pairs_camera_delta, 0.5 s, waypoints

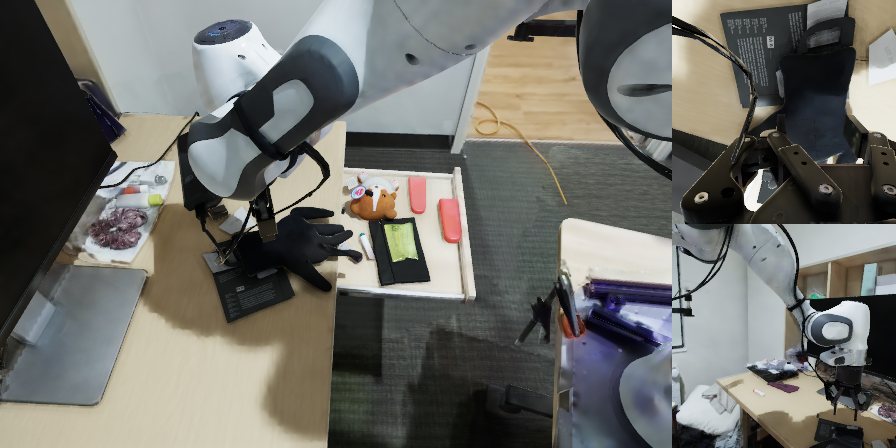R -122 -2 781, 1 63 78, -29 -74 60, 56. Camera 723, 0 -62 -78

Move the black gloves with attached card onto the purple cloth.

position x=-10 y=+51 z=+78 rotation rx=+0.2 ry=-0.1 rz=+0.3 grip=+32
